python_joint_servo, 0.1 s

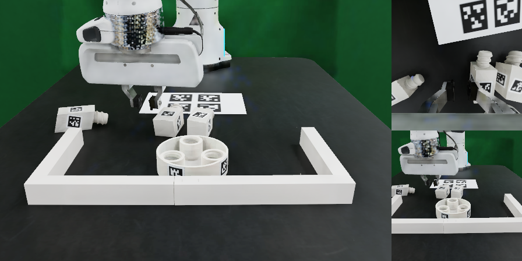R joints -3 23 -6 -141 10 156 37, 434 -81 51, -13 4 -99, 20 98 1, 20. Camera 1049 17 263, -92 -2 -40, -2 100 0
arm.servo_j([-0.060, 0.394, -0.108, -2.466, 0.170, 2.720, 0.649])
arm.gripper.move(0.020)

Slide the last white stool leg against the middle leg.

arm.servo_j([-0.078, 0.455, -0.097, -2.448, 0.185, 2.762, 0.618])
arm.gripper.move(0.015)
